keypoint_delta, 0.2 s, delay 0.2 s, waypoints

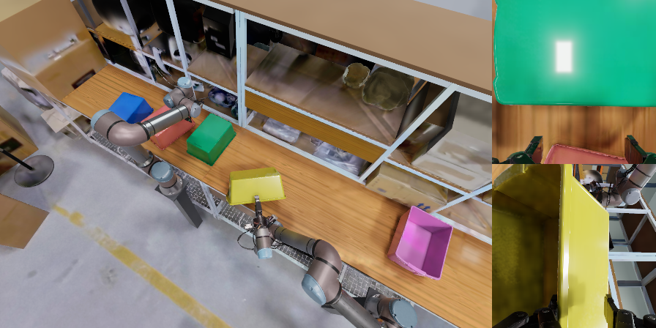R 61 1290 486, -12 -8 99, 1 -100 -8, 51. L -353 1284 1070, 0 100 -1, -52 0 -86, 88. Camera 1479, 0 88 48, 100 0 0

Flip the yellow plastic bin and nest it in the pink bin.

R499474502503449497502550505 L500501499500499501500499501
